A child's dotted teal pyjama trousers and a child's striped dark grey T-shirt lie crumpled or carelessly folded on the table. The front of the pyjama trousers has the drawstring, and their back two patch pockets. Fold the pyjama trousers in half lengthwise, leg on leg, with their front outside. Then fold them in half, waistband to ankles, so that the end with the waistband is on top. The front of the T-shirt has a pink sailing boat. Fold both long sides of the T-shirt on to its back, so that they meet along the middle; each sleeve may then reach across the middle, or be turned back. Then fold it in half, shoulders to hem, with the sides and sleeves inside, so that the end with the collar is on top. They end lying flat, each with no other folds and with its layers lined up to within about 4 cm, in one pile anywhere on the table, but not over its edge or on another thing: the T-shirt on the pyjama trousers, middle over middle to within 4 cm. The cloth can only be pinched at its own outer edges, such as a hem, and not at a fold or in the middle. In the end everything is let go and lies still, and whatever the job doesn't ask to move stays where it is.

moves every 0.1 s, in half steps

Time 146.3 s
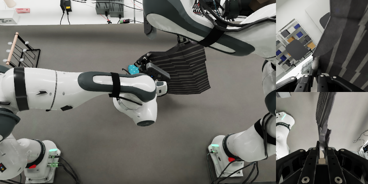C567 R547628355552585501497500600011e602601298 L512673370504520598580559485012e405604284

hold
L498498498
L498498498
L498498498
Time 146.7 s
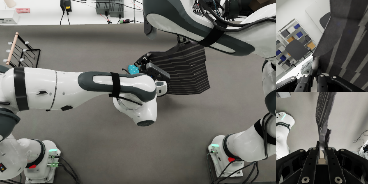C567 R547628355552585501497500600011e602601298 L512673370504520598580559485012e405604284

L498498498
L498498498
L498498498
L498498498
L498498498
L498498498
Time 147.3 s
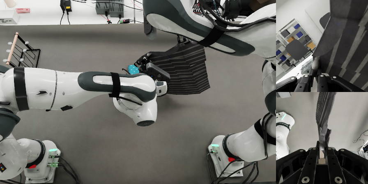C567 R547628355552585501497500600011e602601298 L512673370504520598580559485011e405604284

hold
hold
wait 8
R500500500502504500490 L496498496496500500490
R498500500504506502490 L494496496490502498490
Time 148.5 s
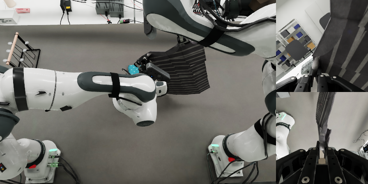C567 R547628355552585501498499600011e602601298 L512672370505520598580558484011e404603284

R496502500510516504490 L488490492476506493490
R492504498514524506490 L480488489464506489490
R492506496516530508490 L472478487454508489490
R494506496518532511490 L468472485452510489490
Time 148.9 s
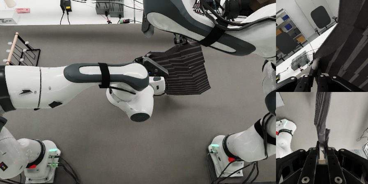C567 R545629354549587501510493599011e602601297 L511671369511536593582549471011e398599281

R496506498520534511490 L469470481450512486490
R498506498520536511490 L471472479450512486490
R500506496520536509490 L473476477452512487490
R500506496520536509490 L475478479452514487490
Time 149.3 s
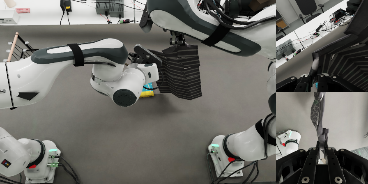C567 R544630354545590500526487596011e604600296 L508668366520555581583534457011e389595275

R500506496518538509490 L477480479452514487490
R500506498518538509490 L476478483452514485490
R500506498518538509490 L476476485452514485490
R500506498518538509490 L478474485455514483490
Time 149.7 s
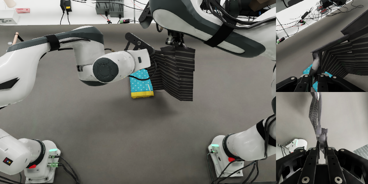C567 R542631354540592500547480586011e606599294 L505664362532574559582511443011e383592269

R500506496516538510490 L480474483455514483490
R500506496516538510490 L481474481455514483490
R498506496516538512490 L481472477456510487490
R496508496516540514490 L481470471458508493490
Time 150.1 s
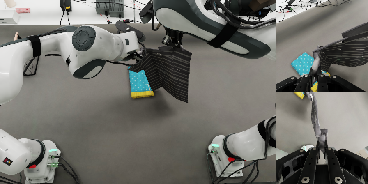C567 R540632353534594499564478573011e608597291 L501661361541582540579489440011e379591266

R492510494513542518490 L481466461460502503490
R488514492513544520490 L485456454460498511490
R488514490511546522490 L487448452461496517490
R486516490511546524490 L489444454461492519490
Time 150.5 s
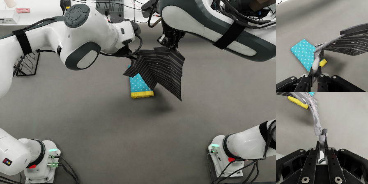C567 R536634352523597497581483556011e611595286 L494656356534590526582485445011e377591264

R486516490509546526490 L491444456461488519490
R488516490507546526490 L493446458461488519490
R488516490505548524490 L495450462461486519490
R488516490505548524490 L499454466459486519490
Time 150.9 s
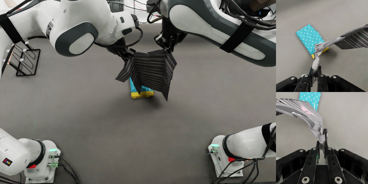C567 R531637350508600495594494534011e614593279 L488647348522596514588487455011e378591265

R486516490503548524490 L505458470459486519490
R486514490501546524490 L507462474461484521490
R492510490499544518490 L519470481463478517490
R494506494500544514490 L526478487468472513490
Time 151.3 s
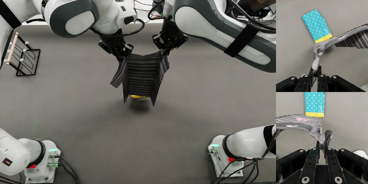C567 R528640349496600494599505510011e616592274 L484641344511599501594490468011e382592271

R496500496498542506490 L536488493474464509490
R496496498498540502490 L540496497478458505490
R496494500496538500490 L540500499480454505490
R494492500494536500490 L538500499480452505490
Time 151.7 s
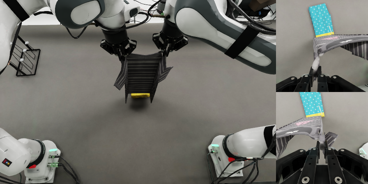C567 R528641349494600493599505488011e616592272 L486640343509599495599491492011e386594277

R492492500494536498490 L538500499480452505490
R490492500494536498490 L538500499482450505490
R488492502494536498490 L538500501482450505490
R488490504494534498490 L536500503484450506490
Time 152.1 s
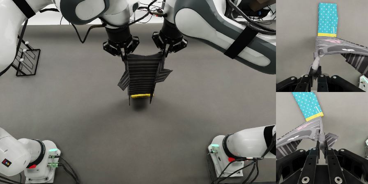C567 R527641349494600493595503469011e616592272 L488640343508599492598494520011e388596280

R488490506494534500490 L534500505484452506490
R488488508494536500490 L534502507486452504490
R486488510496536500490 L534502507486450504490
R486486510496536500490 L532502505486450506490
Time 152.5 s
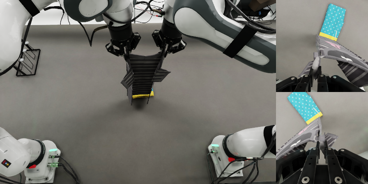C567 R527641349494600493587502450011e616592273 L490640344508599491588497547011e390597283

R484486510496536500490 L532502505484450506490
R484486510496536500490 L534502505484450506490
R484488512498536500490 L534504505486450506490
R486488512498536500490 L534504505486450506490
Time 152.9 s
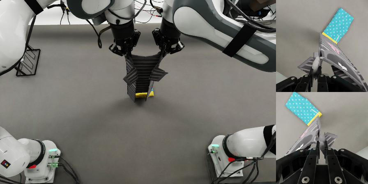C567 R526641349493599492576500436011e616592274 L492640345509599490574500567011e392598285

R486488514500536502490 L532504505486450506490
R486488516502538502490 L528504507488450506490
R487488518504538502490 L526504509488450506490
R488490516504538502490 L526504511490450506490
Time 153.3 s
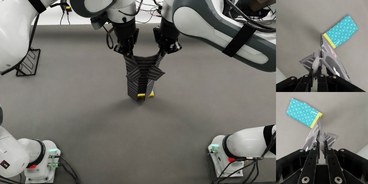C567 R524641350492599494562500421011e616592274 L493640347509599490552504585011e394599286

R490490516506540500490 L526504509490452506490
R494492514506540500490 L526504509490452506490
R496494514506538500490 L524506509490452506490
R500494514506538500490 L524506511490452508490
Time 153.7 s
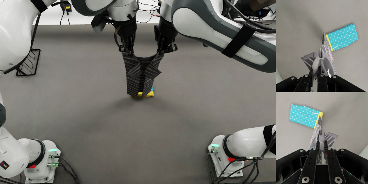C567 R522640351490599496541501409011e616593274 L494640349510599490523507597011e395600287

R502494514508530500490 L522506509492462506490
R504494512508522498490 L524506507492474504490
R506494508508512498490 L522508505494486504490
R508492506508506498490 L520508503494494502490
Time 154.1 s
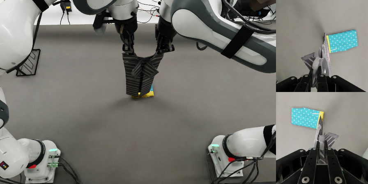C567 R521641352489599498530501405011e615592274 L495639350510599491508509599011e396601288

R510492506508502496490 L518508501494500502490
R510492506508500496490 L518508501494502502490
R510492506506500496490 L518508499494502502490
R510494506506500498490 L518506501
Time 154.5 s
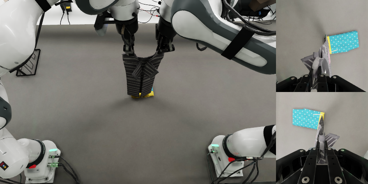C567 R522640352489599499530502404011e616592273 L495641349508599489508510599011e397602289

R508496504 L518500503
R506498504 L512492504
L504486502
L498486500
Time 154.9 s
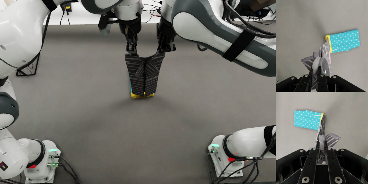C567 R523639353490599501529504404011e616592272 L497641350508599488508511599011e400604291

L496490498
L496496496
L496500494
L496502494
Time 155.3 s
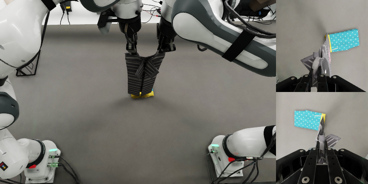C567 R523640353490599501529504404011e616592272 L498640350509599488508511599011e400604291

L496502496
L496502498
L494502498
L494502498
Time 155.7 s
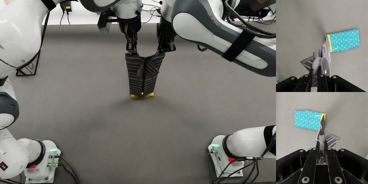C567 R523640353490599501529504404011e616592272 L498640350509599488508511599011e400604291

L494502498
L496502498
L496500498
hold
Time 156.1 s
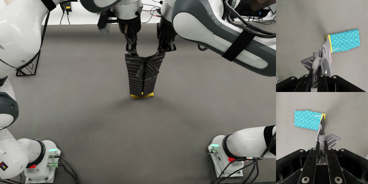C567 R523640353490599501530504405011e616592272 L497641350509599488508512599011e400604291

hold
hold
hold
L502500504
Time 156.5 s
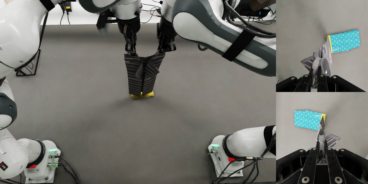C567 R523640353490599501530504405011e616592272 L497640349509599488508511599011e399603290

L504502502
L502500502
hold
hold
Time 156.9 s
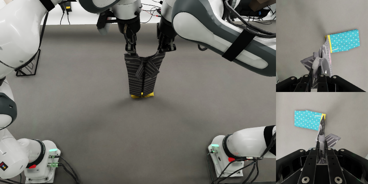C567 R523640353490599501530504405011e616592272 L497641350509599488508511599011e399603290

hold
hold
hold
hold
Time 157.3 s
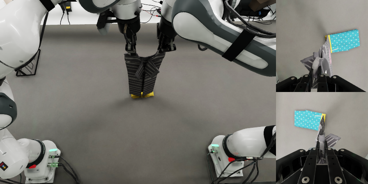C567 R523640353490599501530504405011e616592272 L497641350509599488508511599011e399603290

hold
hold
hold
hold
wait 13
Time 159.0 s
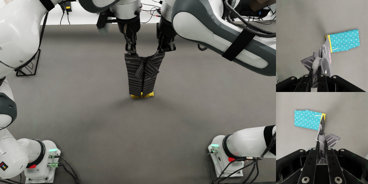C567 R523640353490599501530504405011e616592272 L497640350509599488508511599011e399603290

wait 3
R498504502 L500506504
R498508508 L500510510
R497518520 L499522522
R497528532 L499534532
R496542550 L498550550
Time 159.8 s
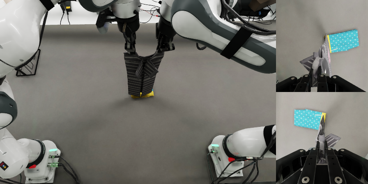C567 R522642355489599500529503404011e615593275 L496641352509599488508511599011e399604291

R496554564500500498490 L498566562
R500564576 L496576572
R500570582 L496580578
R500564578504498494490 L494574572
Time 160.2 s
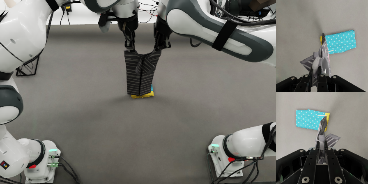C567 R521651364488599498529502404011e615594282 L495650361510599487508512599011e400606295

R500562578504498496490 L494572572
R498558578506498496490 L494572572
R498554576506498496490 L496570572
R498558576508498496490 L496574574
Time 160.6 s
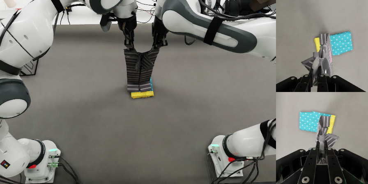C567 R520660375488599498528502404011e614596291 L494660371510599487508513599011e401609300

R496562576508498496490 L496576576506500502490
R496560574510498496490 L496574574508502504490
R496562574510498496490 L496574576508502504490
R496562574510498496490 L494576578510502504490
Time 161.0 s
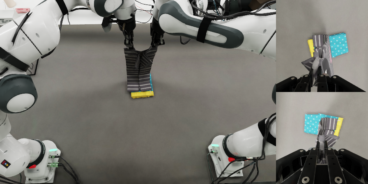C567 R519670385488599500529504404011e612599299 L493670380511599487508512599011e402613304

R496558572510498496490 L496572578510500504490
R494558574508498496490 L494572582510500504490
R494558578508498496490 L493572584510502502490
R494552574508498496490 L496564580510502502490
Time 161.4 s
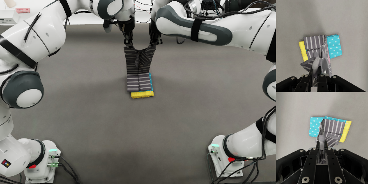C567 R519680394489599502529505404011e611603307 L492680390512599490508509599011e403617309

R492552578506498498490 L496564582510502500490
R492548578506498498490 L496562582510500500490
R492542574506498498490 L496558578510500500490
R492536568506498498490 L496554570508502500490
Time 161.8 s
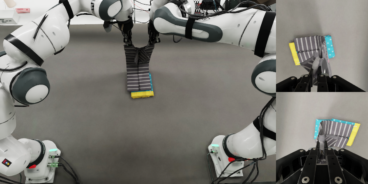C567 R518689404488599502528505404011e608609315 L491688400514599492507507599011e404622313

R494528560506496496490 L498546560508502500490
R494520552506496496490 L498540552508502500490
R497514544506496496490 L501532544508502500490
R499510536506496496490 L501528536508502502490
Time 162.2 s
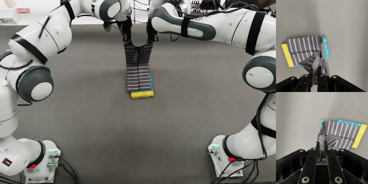C567 R516693410488599503528506404011e606614320 L490692406516599494508505600011e404626316

R501506530506496496490 L501524532506502502490
R503504526506496496490 L501522528506502502490
R505504526506496496490 L501524530506502502490
R505504526506496496490 L501524530506502502490
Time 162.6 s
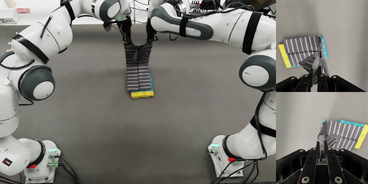C567 R516695412488599503527506404011e605616322 L490694408517598494508504600011e405627317

R505504526506496496490 L501524528506502502490
R503500522504496496490 L503520522506502502490
R504498516504496496490 L503516518
R506496512504496496490 L504514514
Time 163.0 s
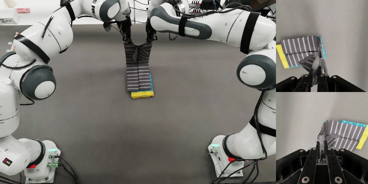C567 R516696414487599503527506404011e605618323 L490695410517598495508504600011e405629318

R508494510506496494490 L504512512
R510492508506496494490 L502512512
R510492508506496494490 L502512512
R508492506504496496490 L502512510
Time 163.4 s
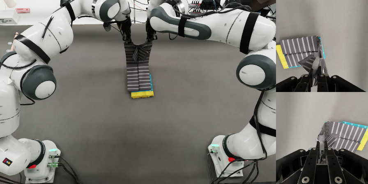C567 R516696415489599504528508404011e604618324 L489696411517598495508503600011e405629318

R506494502 L504510508
R504496498 L504506504
R502498496
R502498496
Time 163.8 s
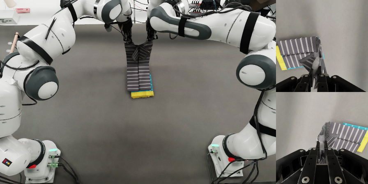C567 R516696416489599505529508405011e604618324 L490697412516599497509502600011e406631319

L496496500
L496498500
L496498498
L496500498
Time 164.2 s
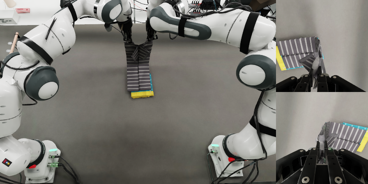C567 R516695415489599505530508405011e604618324 L490697412516599497509501600011e406631319

L498500496
L498500496
L498500496
L498500496
L498500496
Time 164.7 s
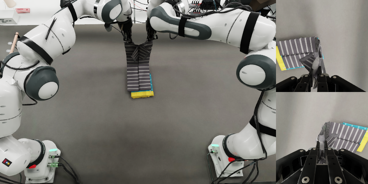C567 R516695416489599505529508405011e604618324 L490697412516599497509501600011e406631319

L498500496
L498500496
L498500496
L498500496
L498500496
L498500496
R498520502 L496516502
R496536506502502500490 L492532508500502502490
R492562516506504500490 L490558516502502504490
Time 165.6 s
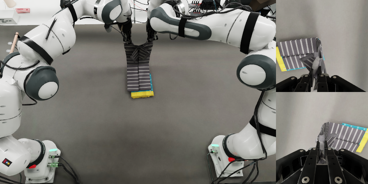C567 R517697415490599505530507405011e605618324 L489699412515599496508502600011e406631319

R487584526510506502490 L489580526506504504490
R483590530510508502490 L493584532508506504490
R484598516510510502490 L495592518508508506490
R482598499510510502490 L498594504506510508490
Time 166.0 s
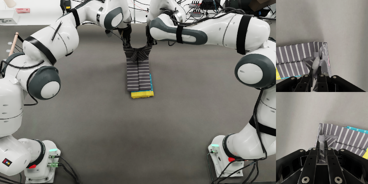C567 R517707417490599508530511405011e604619325 L488709414512599498508501600011e406633320

R482576495510510502490 L500570498506508506490
R487556468508508502490 L505552472506508506490
R492540446506508502490 L508534448506506506490
R498528434506508500490 L504524434506506506490
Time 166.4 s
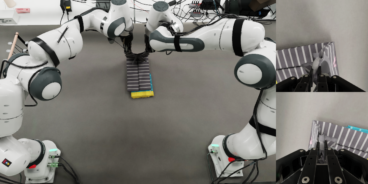C567 R515719412489599510529513405011e604619324 L489721409509600498511501599011e407632319

R504526420506508500490 L500522418504504504490
R509526414506506500490 L493522412504502504490
R511530412506506500490 L489524410
R511538412506508500490 L489532408506500502490
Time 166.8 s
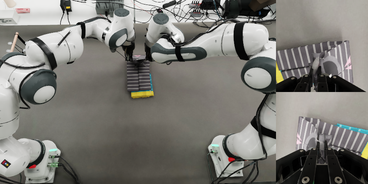C567 R516724399489599511529514405011e605613319 L491726397508600498513501599011e407625314

R509542414508508500490 L491538410508500502490
R506544418508508500490 L491542410508498502490
R506538422510506502490 L491536412508498502490
R506528430510506502490 L490526420508500500490
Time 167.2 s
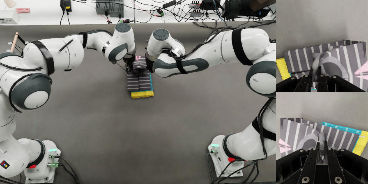C567 R517732386490599513529515406011e606609314 L491733384508600499512500599011e407619308

R506516440510508502490 L490514434510500500490
R505508452508508502490 L490506448510500500490
R501502464508508502490 L489500458508500500490
R499496482508508504490 L491496474506500500490
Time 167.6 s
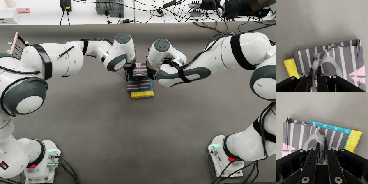C567 R518735377490598514529517406011e605607310 L491736375508600501513498599011e406615304

R496494488506508504490 L493494482506498500490
R496494490506506504490 L494494486506498500490
R494494490506506504490 L496494486506498500490
R494494490506506504490 L496494486506500500490
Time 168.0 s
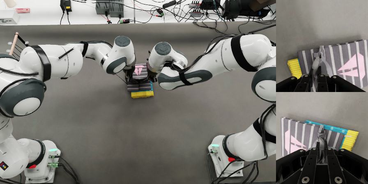C567 R519736374490598515529517406011e606606308 L491737372507600501512498599011e406614302

R492494488506508502490 L498494486506500500490
R492494488506508502490 L498494486508500500490
R492492494506508504490 L498492490506500500490
R492490500506506504490 L496490494506500500490
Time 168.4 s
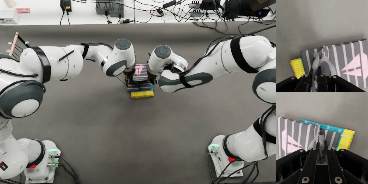C567 R519736371490598515529517406011e605605307 L491738369507600502513497599011e406613301

R492488506506506504490 L496490500
R492488508506508504490 L496488506506498500490
R490488510506508504490 L496490506506498500490
R490490508506508504490 L498490506
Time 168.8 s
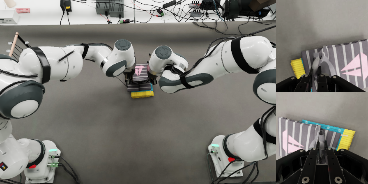C567 R519736372489598516528519406011e605605307 L491737369507600503512496599011e406613301

R492490506504506502490 L498490504
R494494504 L500492500
R498496502 L500496500
hold
